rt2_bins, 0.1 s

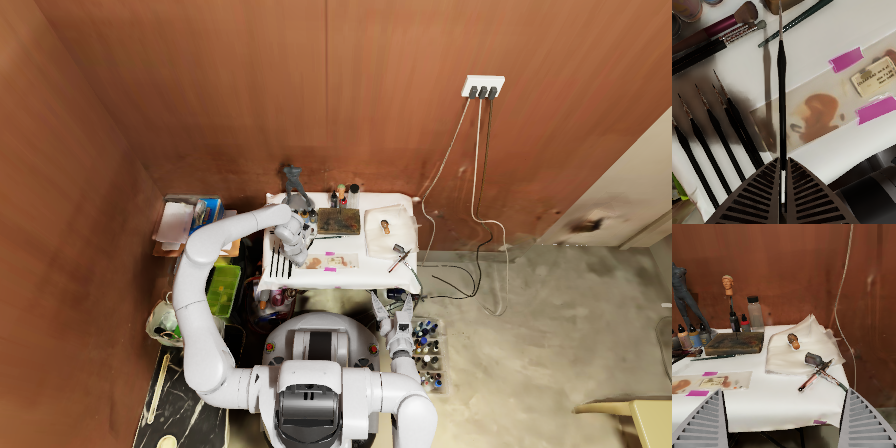R 355 -247 154, 93 3 -38, 1 -100 -5, 119. L 517 101 53, 8 0 -100, -45 -89 -3, 4. Camera -115 -44 1391, 52 0 -85, 2 -100 2

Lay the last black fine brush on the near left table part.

0 128 128 128 128 128 128 3 121 128 126 127 130 150 255
